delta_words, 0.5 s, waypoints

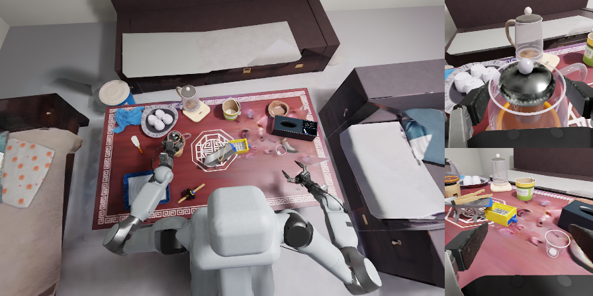R 386 1192 366, -57 26 78, 81 0 59, 100. L -298 1200 561, 6 36 93, 100 2 -7, 81. Camera 1411, 0 93 37, 100 0 0

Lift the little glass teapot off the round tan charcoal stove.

R right 0 open 1 L right 112 down 46 away 43 tipaway 1 ccw 11 tipright 1 close 41
